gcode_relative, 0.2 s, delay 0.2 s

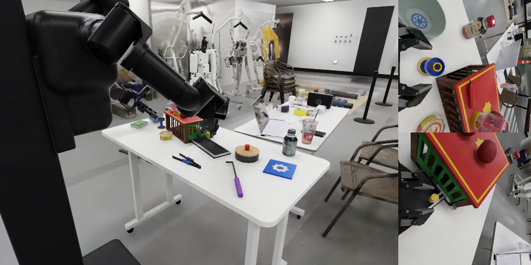R 583 -36 67, 45 51 -73, 60 -78 -17, 40. L 530 374 87, 66 -39 -64, -51 -86 -1, 70. Camera -326 -869 542, 66 66 -36, 70 -71 0

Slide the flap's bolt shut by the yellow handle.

T1 G91 G1 X1.8 Y1.9 Z-3.3 A0.0 B0.0 C0.0 S39.3
T2 G91 G1 X0.0 Y0.0 Z0.0 A0.0 B0.0 C0.0 S70.1
